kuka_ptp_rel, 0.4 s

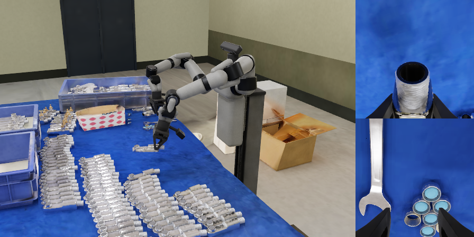R joints 35 118 63 -125 6 -65 -71, 341 -230 82, 1 0 -100, -11 99 0, 39. L joints -90 45 -93 -78 -72 -48 -7, 481 226 84, 29 -8 -95, 28 96 0, 28. Camera 910 1703 780, -32 -88 -34, -94 34 0

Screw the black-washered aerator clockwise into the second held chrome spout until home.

R: GRIP(39.6)
L: PTP_REL {A1 3.79, A2 -2.00, A3 4.22, A4 8.08, A5 5.49, A6 -1.57, A7 -6.24}
L: GRIP(15.7)
